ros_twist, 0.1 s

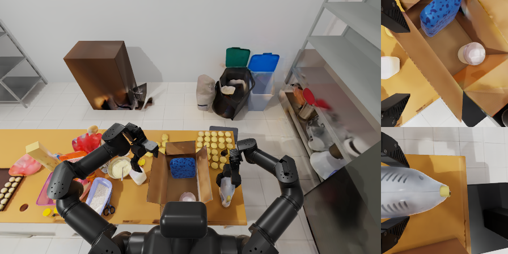R 361 -247 126, -26 1 -97, 5 100 0, 89. L 390 207 335, -17 -14 -97, -81 58 6, 108. Camera -65 -40 1228, 63 2 -77, 2 -100 -1

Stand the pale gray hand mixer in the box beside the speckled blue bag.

right_twist: {linear: {x: 0.007, y: -0.002, z: 0.000}, angular: {x: 0.00, y: 0.00, z: 0.00}}
right_gripper: {position: 0.061}
left_twist: {linear: {x: 0.098, y: 0.216, z: -0.106}, angular: {x: -0.24, y: -0.05, z: 0.66}}
left_gripper: {position: 0.108}
